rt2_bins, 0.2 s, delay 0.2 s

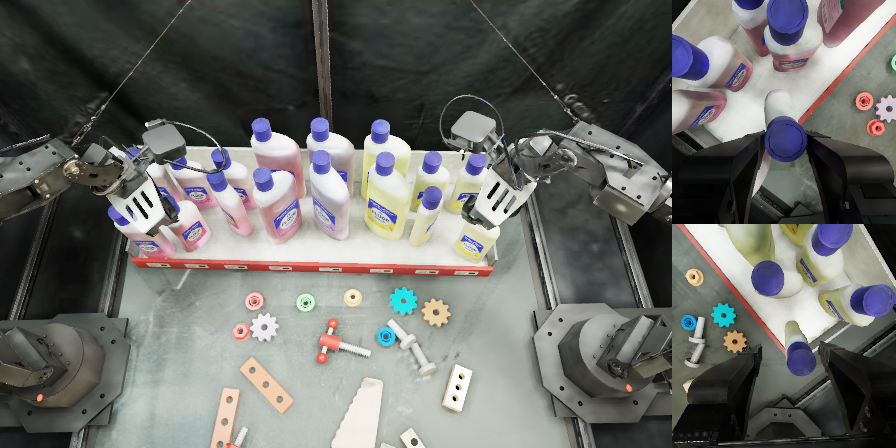R 213 -240 219, 21 26 -94, 78 -63 0, 53. L 226 268 194, 20 -26 -95, -78 -63 1, 29. Camera -140 -20 875, 44 1 -90, -1 -100 -2

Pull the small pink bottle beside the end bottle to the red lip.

0 131 137 128 128 128 128 1 128 128 127 128 128 128 255
